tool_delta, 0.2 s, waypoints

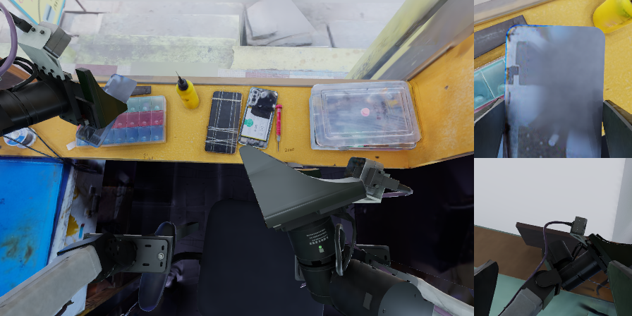R 11 278 63, -34 -25 91, -3 97 25, 86. L -278 433 215, 43 63 64, 89 -20 -40, 74. Camera 570, -3 98 21, 100 3 0

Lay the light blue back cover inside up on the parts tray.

R500500500500500500501 L481483514514499515494
